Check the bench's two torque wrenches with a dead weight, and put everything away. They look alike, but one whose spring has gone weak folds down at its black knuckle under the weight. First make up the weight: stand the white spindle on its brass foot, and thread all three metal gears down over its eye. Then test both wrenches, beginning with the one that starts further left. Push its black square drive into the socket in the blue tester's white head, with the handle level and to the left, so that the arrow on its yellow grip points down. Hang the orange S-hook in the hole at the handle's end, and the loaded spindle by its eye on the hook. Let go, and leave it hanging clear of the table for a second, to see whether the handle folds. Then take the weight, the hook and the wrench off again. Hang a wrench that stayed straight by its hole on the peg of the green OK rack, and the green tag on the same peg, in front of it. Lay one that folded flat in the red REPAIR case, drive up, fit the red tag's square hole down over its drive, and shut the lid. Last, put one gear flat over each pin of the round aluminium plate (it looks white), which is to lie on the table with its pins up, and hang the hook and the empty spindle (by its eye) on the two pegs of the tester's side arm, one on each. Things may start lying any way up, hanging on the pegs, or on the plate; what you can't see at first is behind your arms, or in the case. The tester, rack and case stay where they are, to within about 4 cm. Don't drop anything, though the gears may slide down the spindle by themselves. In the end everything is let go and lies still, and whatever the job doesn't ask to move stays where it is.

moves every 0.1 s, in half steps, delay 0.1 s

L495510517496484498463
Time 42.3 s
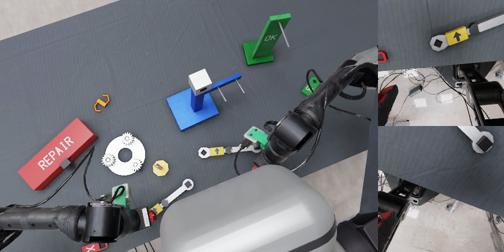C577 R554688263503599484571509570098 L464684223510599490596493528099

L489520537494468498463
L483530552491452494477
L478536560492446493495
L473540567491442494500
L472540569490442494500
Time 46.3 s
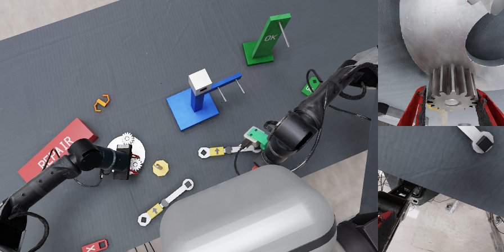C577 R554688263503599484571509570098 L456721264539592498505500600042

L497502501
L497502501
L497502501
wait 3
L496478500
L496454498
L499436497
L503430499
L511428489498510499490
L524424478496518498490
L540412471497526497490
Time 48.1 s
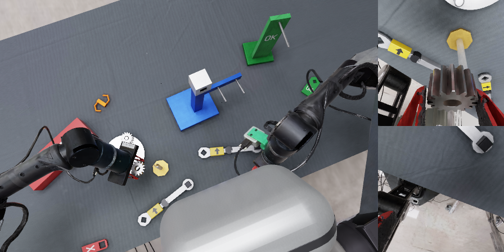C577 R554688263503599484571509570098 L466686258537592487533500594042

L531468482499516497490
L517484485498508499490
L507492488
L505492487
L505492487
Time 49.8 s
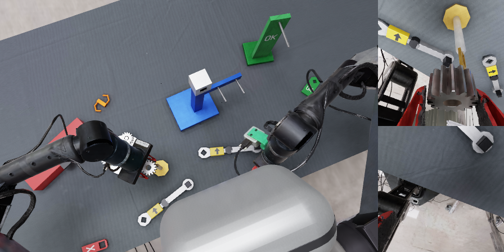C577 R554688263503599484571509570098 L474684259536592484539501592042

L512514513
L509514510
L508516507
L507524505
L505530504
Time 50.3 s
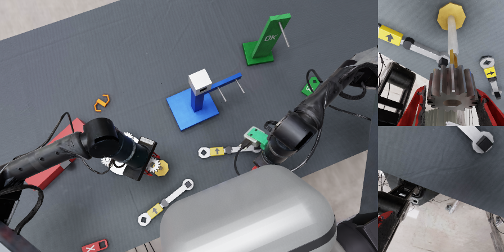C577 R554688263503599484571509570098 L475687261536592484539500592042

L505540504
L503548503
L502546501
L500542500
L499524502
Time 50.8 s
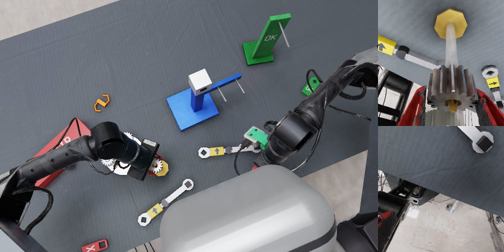C577 R554688263503599484571509570098 L476696261537592484539500592042

L501512503
L501504503
hold
hold
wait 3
L500500500501502498520
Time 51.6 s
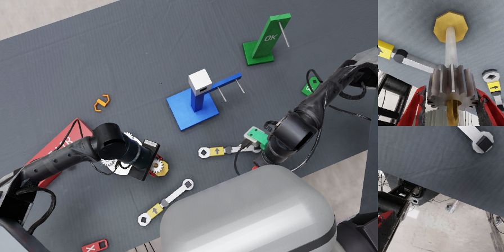C577 R554688263503599484571509570098 L476698261537592484538501592042

L500500500501502498520
L500500500500498500517
hold
hold
hold
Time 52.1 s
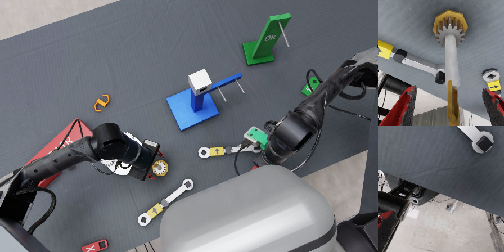C577 R554688263503599484571509570098 L476698261537592484539500592061

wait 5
L488478504
L478454506
L469442511
L472444510
L477460510499498502500
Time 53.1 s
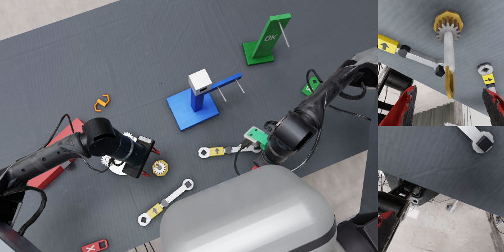C577 R554688263503599484571509570098 L473690262538591485538499592061

L477474510499496502500
L466496519499484502500
L456514528499472502500
L440536540497458501500
L432552546497450501500
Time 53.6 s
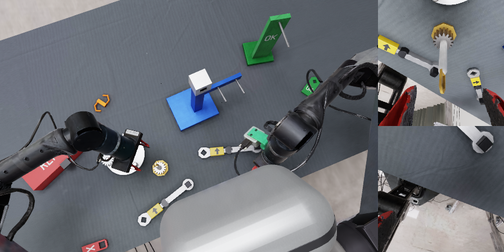C577 R554688263503599484571509570098 L464688269539592491522500597061

L425562547497446501500
L424566549499446502500
L427566546499448502500
L431562543500452500500
L443552535500462500500
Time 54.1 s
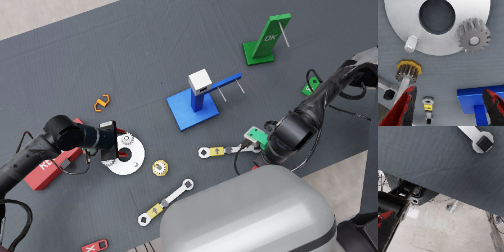C577 R554688263503599484571509570098 L447704281538592509477500597061

L451544525500468500500
L475524514500484500500
L488510502
hold
hold
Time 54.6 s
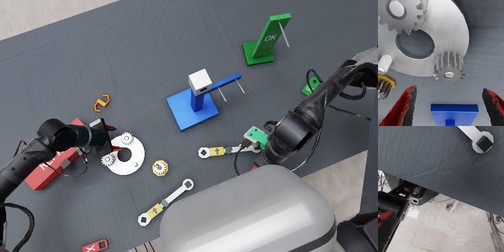C577 R554688263503599484571509570098 L441709285537592514464500593061

hold
L509514504
L520530508
L529546509
L530552510
L525546508
L521538506
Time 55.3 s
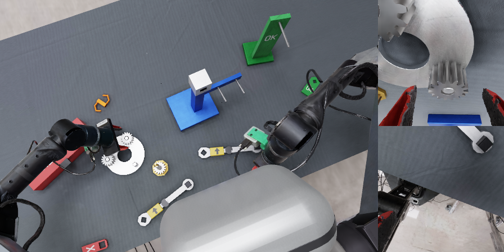C577 R554688263503599484571509570098 L445718287536592514464500593061

L514520503499500497460
L508508501498500499460
L504502502500500500460
L504500502500500500460
L502500501500500500460
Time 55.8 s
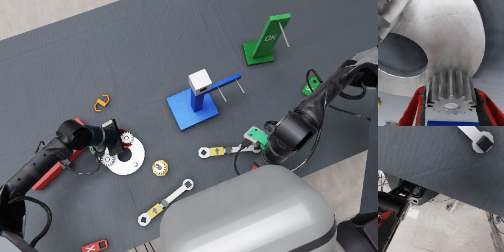C577 R554688263503599484571509570098 L447721287537592514463501593042

L502500501500500500460
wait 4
L502476501
L501450498
L500438500
L500440500503502499490
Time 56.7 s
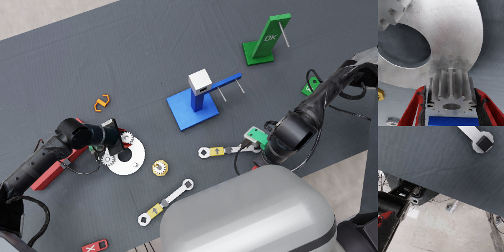C577 R554688263503599484571509570098 L447715287536592513464501593042

L510444491500514500490
L520444482500524500490
L539434473500536500490
L554426462501546498490
L563422457501554498490
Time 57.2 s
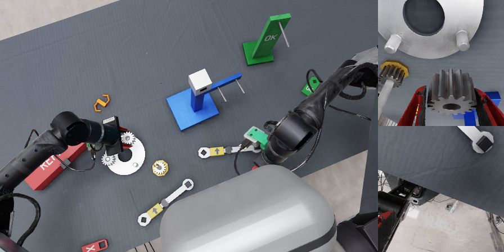C577 R554688263503599484571509570098 L454702281538592503487502599042

L566422455501556498490
L564426455501554498490
L561430456503552499490
L550444462503544499490
L541454469502534501490
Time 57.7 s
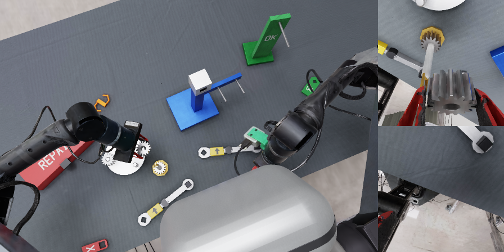C577 R554688263503599484571509570098 L470685271538592487531500595042

L520474482500518500490
L507488492500508500490
L497496497
L496496498
L496496498
L496496498
L497496497
hold
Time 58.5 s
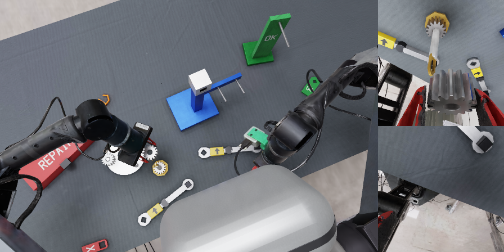C577 R554688263503599484571509570098 L473682269536592484539500592042

hold
hold
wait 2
L503506486
L507514473500498500490
L508518471
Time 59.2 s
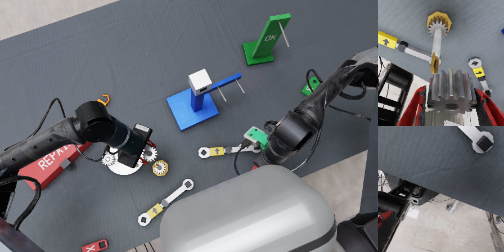C577 R554688263503599484571509570098 L473682267536592484540500592042

L508516475
L507512483
L505512487
L506516491
L505518493
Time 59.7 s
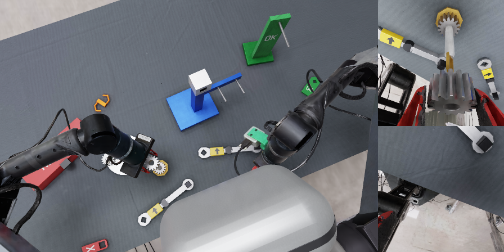C577 R554688263503599484571509570098 L474685262535592484539501592042

L505524498
L502530501
L504542502
L504550502
L502550501
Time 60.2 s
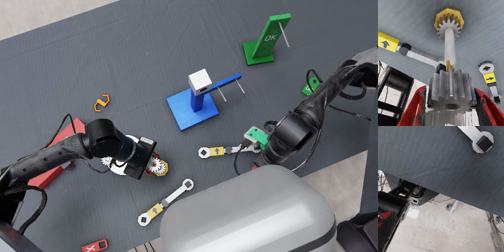C577 R554688263503599484571509570098 L475693261537592485539500592042

L502544501
L499526502
L500512500
hold
hold
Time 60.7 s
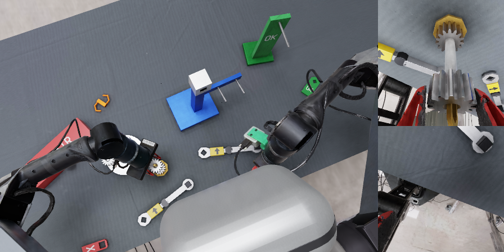C577 R554688263503599484571509570098 L475699261537592485538500592042

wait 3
L500502500500500500520
L499500502500500500521
L499500502500500500517
hold
hold
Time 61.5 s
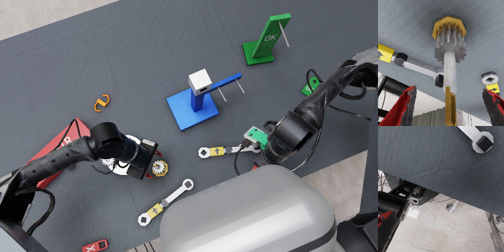C577 R554688263503599484571509570098 L474699262536592485538500592061

hold
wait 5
L490476503
L479452504
L472442510
L470444509
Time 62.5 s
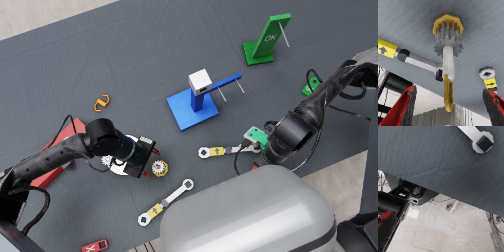C577 R554688263503599484571509570098 L472691263537592485539500592061

L474460507499496502500
L473474508
L458500507498488504500
L441518506500482506500
L417538507500474511500
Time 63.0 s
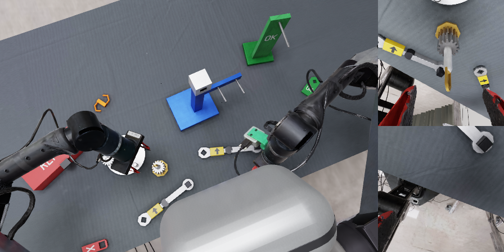C577 R554688263503599484571509570098 L464687265535593487534500594061

L405552506499468513500
L401560505499466513500
L399562504499466513500
L403560504502468512500
L406560503502468512500
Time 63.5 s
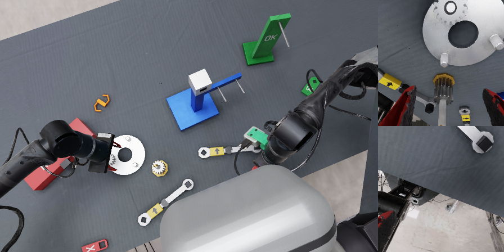C577 R554688263503599484571509570098 L443699268527596495511502599061

L422550501503474510500
L438540498503478508500
L468520498501488503500
L487508495
L498502499
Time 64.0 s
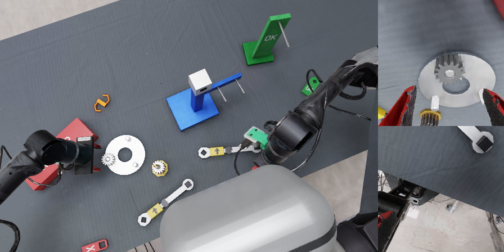C577 R554688263503599484571509570098 L428708268521598501494500600061

L501502498
hold
L509518499
L518536503
L521552502
L523556503
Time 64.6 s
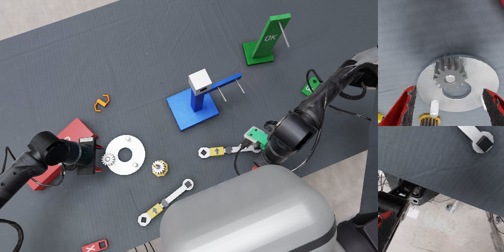C577 R554688263503599484571509570098 L429712268521598501494500600061

L517550500
L513544501
L508524501499500502460
L504510500499500502460
L502502501502500501460
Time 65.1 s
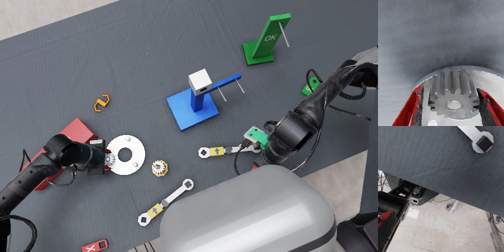C577 R554688263503599484571509570098 L432722268521598501494501600042

L502500501502500501460
L500500500500500500460
L500500500500500500460
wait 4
L500472500
L499446497
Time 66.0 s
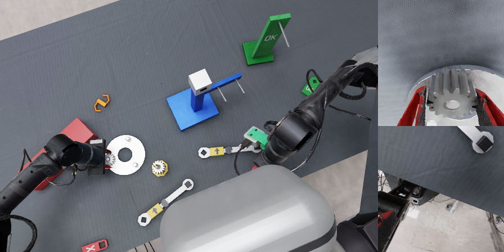C577 R554688263503599484571509570098 L432722268521598501494500600042

L503436499
L504442502500502500490
L525446493498508499490
L543442490498514499490
L567434480499524497490
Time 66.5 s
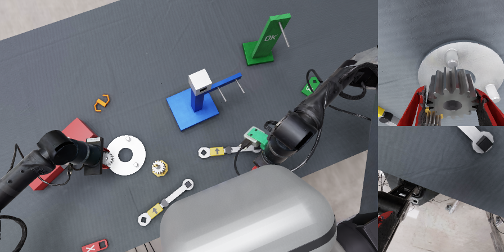C577 R554688263503599484571509570098 L436707266521598498499502600042

L581428477501528498490
L594426471501532498490
L595428469500534500490
L593432469503534499490
L590434470504534500490
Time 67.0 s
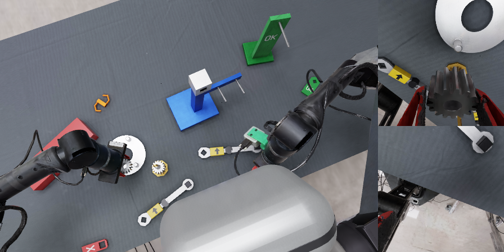C577 R554688263503599484571509570098 L458691259521598493524502597042

L573446474502528501490
L560456479502524501490
L532476489502514501490
L512490496
hold
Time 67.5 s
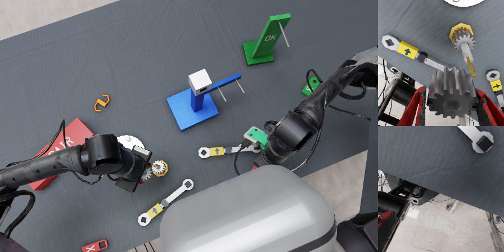C577 R554688263503599484571509570098 L469682255520598491539500592042

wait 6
L511506511
L521512524501498498490
L525514528
L521512524
L517512518
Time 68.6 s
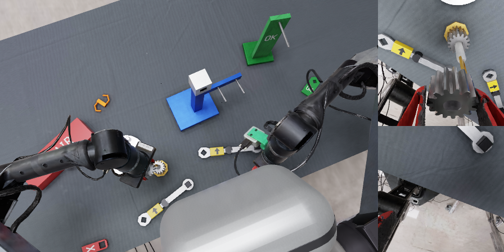C577 R554688263503599484571509570098 L472684259519598491539501592042

L514514514
L510516508
L506518507
L504524506
L502530505
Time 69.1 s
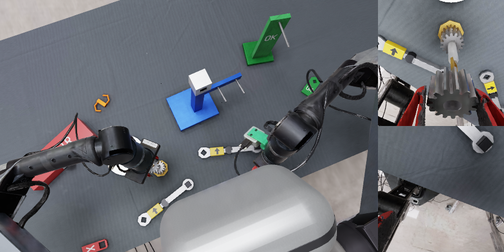C577 R554688263503599484571509570098 L474688260520598492538500592042

L503540503
L502548501
L498550499
L500544500
L497524501
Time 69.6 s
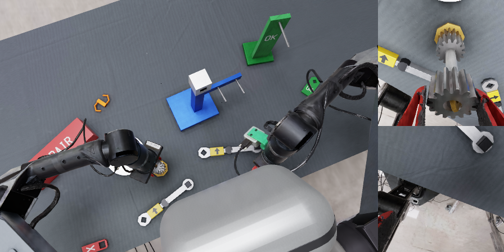C577 R554688263503599484571509570098 L475697261521598492538500592042

L498510499
L497504501
L497504501
L497504501
L497504501
hold
L498502499500502500520
L498500499500502500520
L500500500500500500517
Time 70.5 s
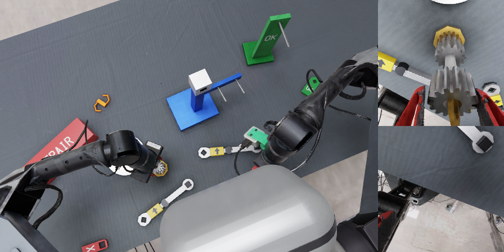C577 R554688263503599484571509570098 L475699261520598492539500592051

hold
hold
hold
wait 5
R494514509501488509460 L496474500
R486526518502476516460 L488446502
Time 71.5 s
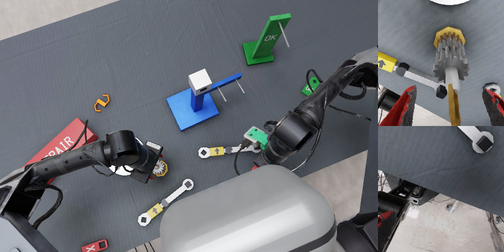C577 R554688264502599485569510572092 L474698261520598491539500592061

R486540523502470520460 L484432507
R485548526503464525476 L484436507
R487552527505462524489 L484452498503506497500
R489554528510462523500 L482464491508514497500
R488554525512460524500 L469476475512528496500
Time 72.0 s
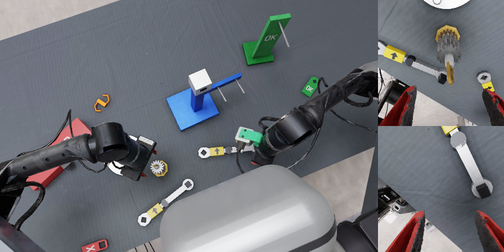C577 R548697271485598489536516592043 L471685262520598492542498591061

R490554524512460522500 L460482464517538494500
R492550525516464519500 L449488451522544494500
R495548524517466518500 L443492444526548493500
R496540516514470514500 L441494439528550494500
R499534513511478509500 L440496436528548496500
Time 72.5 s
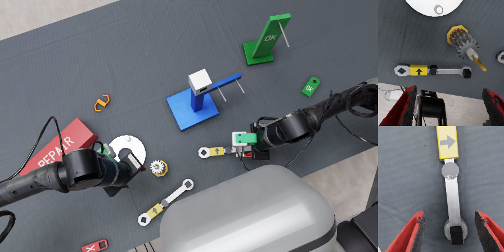C577 R543708278469595495497504600043 L461681251524597501575480564061

R502520505505490504500 L438496434528546501500
R504510500 L439496432529546503500
L440496430530546506500
L439496428531546508500
L440494426529544514500
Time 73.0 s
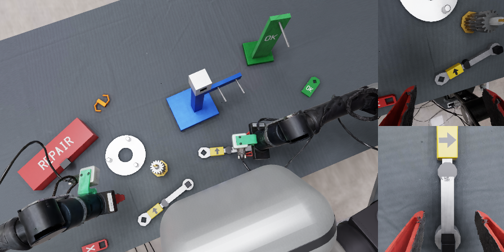C577 R543711279466594496490500600043 L446680235526595517596472507061

L438494425529540518500
L441494426528538520500
L440494424527534524500
L451494435521526522500
L462496446514518519500
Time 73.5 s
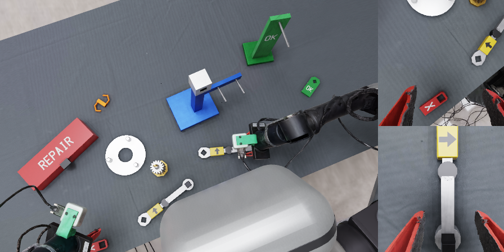C577 R543711279466594496490501600043 L432678218517593532594494466061

L482498471507510509500
L495500487
hold
hold
hold
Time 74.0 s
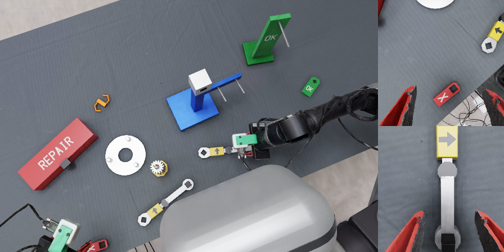C577 R543711279466594496490500600043 L429678215515593534592500461061

hold
R490516498
R481532494500498500500
R476546490
R473554487
R477550486
R482542486
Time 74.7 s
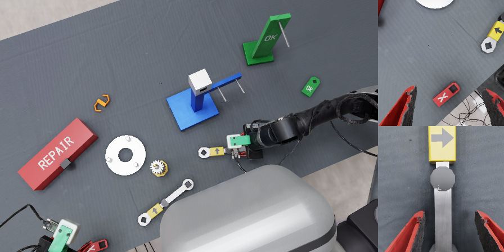C577 R540722280467594497491499600043 L429678215515593534592499461061

R487522488497498501460
R493508491499498502460
R495502496499498502472
R496500498500500500483
R496500498500500500483
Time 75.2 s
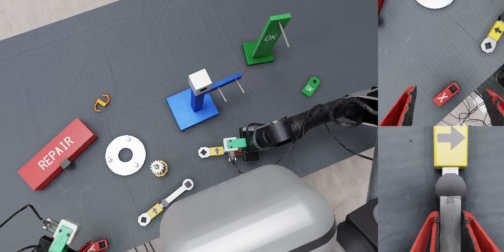C577 R539724278466594496490500599017 L429678215515593534592499461061

R496500498500500500483
hold
hold
hold
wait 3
R502474501 L521502513505516504479
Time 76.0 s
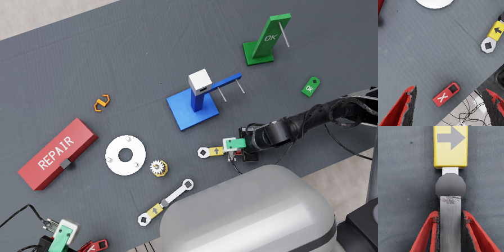C577 R538724278466594496489500599017 L429678215515593534592499461061

R504448500 L541502526510532506479
R500434500498500504490 L563504536517546507488
R494436504498500506490 L572506540519554508500
R482434491486500514490 L578508541520558508500
R466424473474498526490 L580506543522558509500
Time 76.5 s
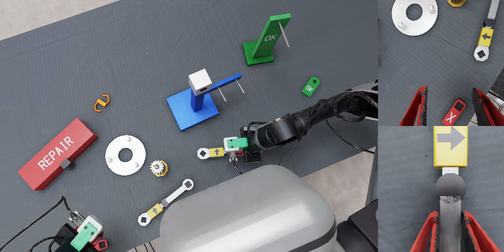C577 R536713275462592489490507599018 L442679223522589541571514431040

R458418466467500534490 L581506540523558507500
R456418465462504534490 L583504540526558506500
R463432470466504529490 L583504540527554507500
R469446476475502524490 L585504541529554508500
R487470490488502513490 L587506542532554507500
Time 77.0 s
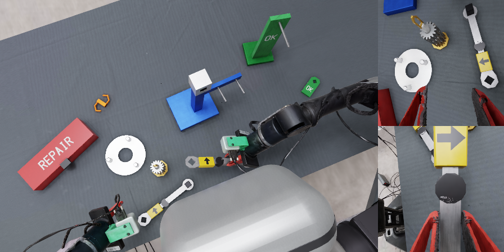C577 R526697265441573466485532594018 L459680232534582547534536413040

R498488499 L586506544534550507500
R502494505 L588506544536548508500
R500494504 L591506546538546507500
R501494503 L595506547541542506500
R501494503 L599506549543540507500
